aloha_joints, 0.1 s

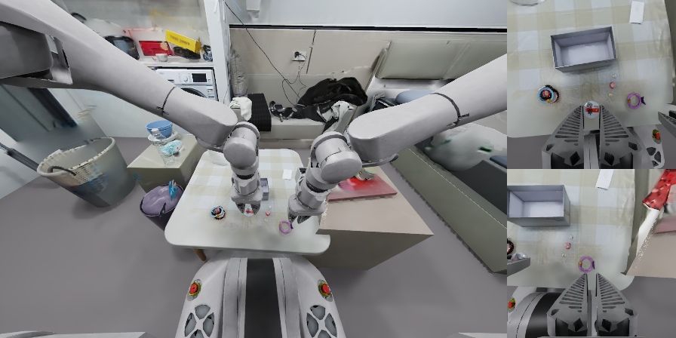R joints 80 -46 -146 -146 168 3 -54, 323 -134 105, 13 0 -99, 0 -100 0, 20. L joints -69 30 129 -130 -175 3 56, 363 42 106, 13 -2 -99, -14 -99 0, 38. Base. Camera 45 24 603, 75 0 -66, 0 -100 0
[-1.197, 0.530, 2.253, -2.262, -3.050, 0.059, 0.979, 0.31, 1.396, -0.797, -2.546, -2.544, 2.937, 0.049, -0.948, 0.17, 0.000, 0.000, 0.000]

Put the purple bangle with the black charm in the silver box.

[-1.196, 0.530, 2.253, -2.206, -3.050, 0.116, 0.976, 0.28, 1.365, -0.779, -2.560, -2.498, 2.901, 0.026, -0.917, 0.17, 0.000, 0.000, 0.000]
